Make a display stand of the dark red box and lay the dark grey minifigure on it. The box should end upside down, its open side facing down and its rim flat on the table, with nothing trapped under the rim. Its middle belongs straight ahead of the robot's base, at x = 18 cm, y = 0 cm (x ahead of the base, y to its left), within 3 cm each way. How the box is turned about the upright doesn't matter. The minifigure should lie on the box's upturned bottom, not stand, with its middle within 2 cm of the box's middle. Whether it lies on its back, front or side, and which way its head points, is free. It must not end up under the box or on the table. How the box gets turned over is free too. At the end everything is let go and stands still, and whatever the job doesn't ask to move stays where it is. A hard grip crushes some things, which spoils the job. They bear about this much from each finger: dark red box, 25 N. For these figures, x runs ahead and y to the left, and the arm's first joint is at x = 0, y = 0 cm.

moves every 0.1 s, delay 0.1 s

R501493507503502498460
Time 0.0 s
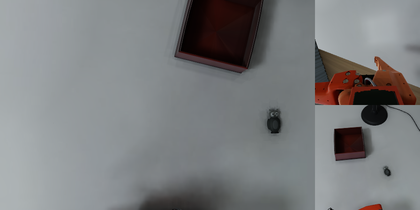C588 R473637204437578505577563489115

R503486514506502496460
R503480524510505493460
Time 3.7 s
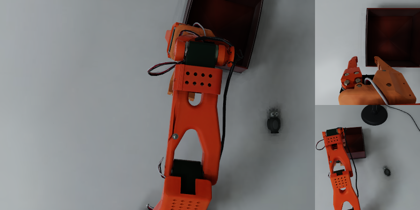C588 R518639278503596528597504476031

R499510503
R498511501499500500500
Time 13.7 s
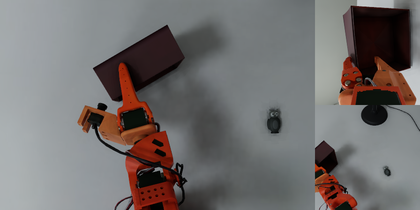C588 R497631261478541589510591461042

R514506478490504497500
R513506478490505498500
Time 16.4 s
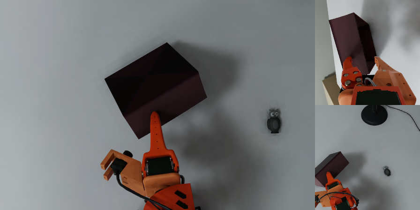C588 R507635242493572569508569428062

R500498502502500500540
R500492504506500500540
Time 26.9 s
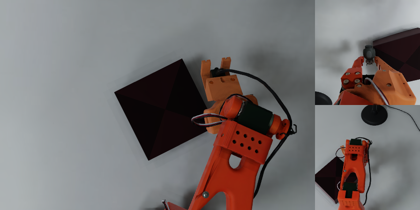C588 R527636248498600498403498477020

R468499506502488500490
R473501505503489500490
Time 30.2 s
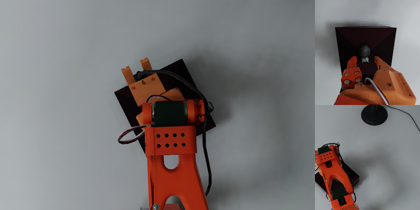C588 R509632249499600503412500452033

R472481496519483503500
R471486495519482504500
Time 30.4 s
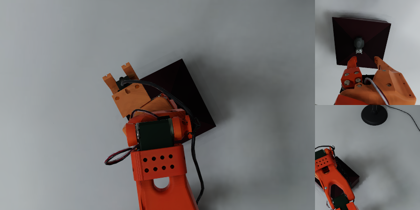C588 R504629248496599514418505443033

R476489496515486504500
R482490497512489504500
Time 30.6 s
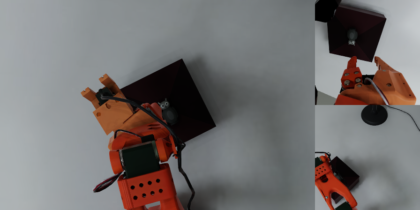C588 R499627247492597523425509435033

R490494498507494502500
R496496500503498501500
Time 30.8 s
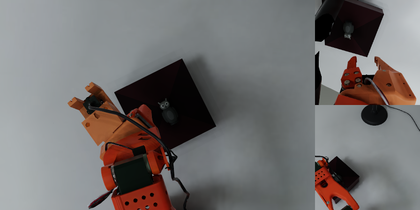C588 R497627246490596527427511432033

R498497501
R498497500
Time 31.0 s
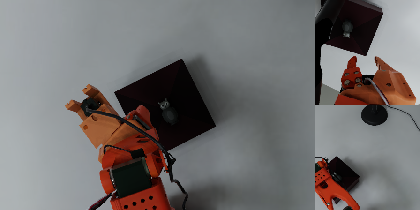C588 R497627246489596527427511432033

R498497501
R498497501
R499497501
R499498501
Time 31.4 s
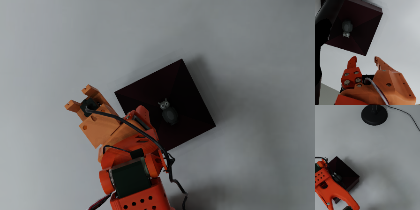C588 R497627246489596527427511432033

hold
hold
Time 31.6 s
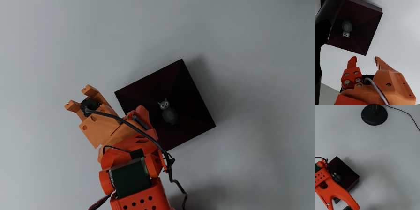C588 R496627246489596527427511432033

hold
hold
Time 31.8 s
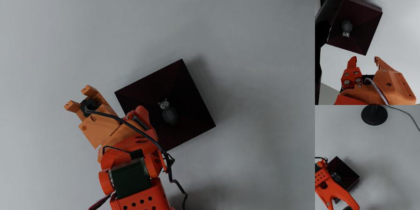C588 R496626246489596527427511432033

hold
hold
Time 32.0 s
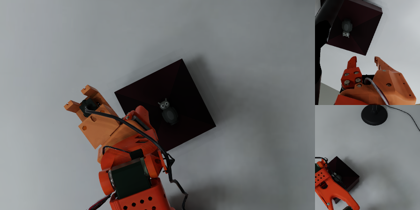C588 R496626246489596527427511432033

hold
hold
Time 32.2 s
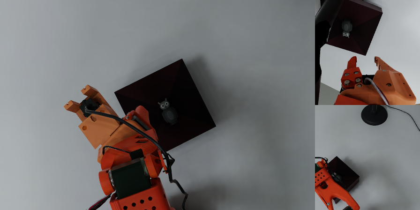C588 R496626246489596527427511432033

hold
hold
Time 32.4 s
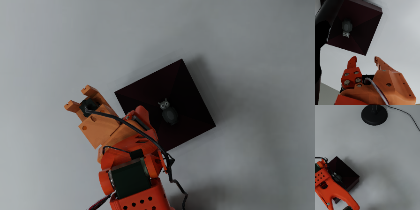C588 R496626246489596527427511432033

done
